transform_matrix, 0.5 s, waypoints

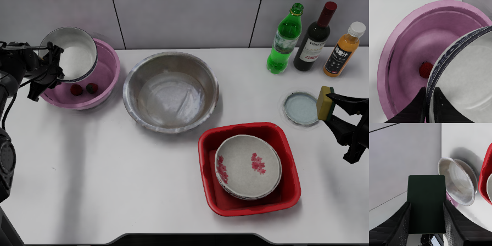R 307 -256 310, 76 50 -42, -52 8 -85, 34. L 497 365 128, 41 2 -91, 82 -44 36, 8. Camera 2 1 846, 45 3 -89, 2 -100 -2
right matrix: 0.393 -0.520 0.758 0.307 -0.862 0.078 0.500 -0.256 -0.319 -0.851 -0.418 0.310; gripper: 0.034
left matrix: 0.395 0.822 0.411 0.497 0.897 -0.441 0.019 0.365 0.197 0.361 -0.912 0.128; gripper: 0.008

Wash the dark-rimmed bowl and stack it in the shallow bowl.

right matrix: 0.397 -0.524 0.754 0.307 -0.859 0.076 0.505 -0.256 -0.322 -0.848 -0.420 0.310; gripper: 0.000
left matrix: 0.413 0.452 0.791 0.541 0.574 -0.803 0.159 0.401 0.707 0.388 -0.591 0.153; gripper: 0.000
